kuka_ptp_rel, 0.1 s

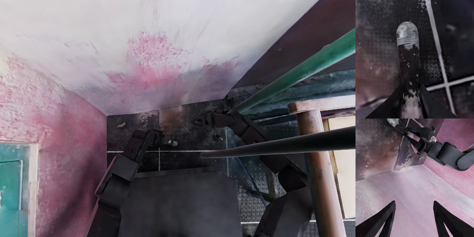R joints -43 44 74 -75 74 -18 -42, 430 -149 246, 9 80 -59, -36 58 73, 56. L joints 26 -2 -37 47 -48 -65 0, 355 26 30, -9 -36 -93, -96 28 -1, 22. Camera 306 -11 1138, 15 -6 -99, -8 -100 4

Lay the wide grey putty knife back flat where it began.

R: GRIP(55.8)
L: PTP_REL {A1 0.02, A2 0.03, A3 -0.05, A4 -0.11, A5 -0.03, A6 0.14, A7 0.07}
L: GRIP(0.0)
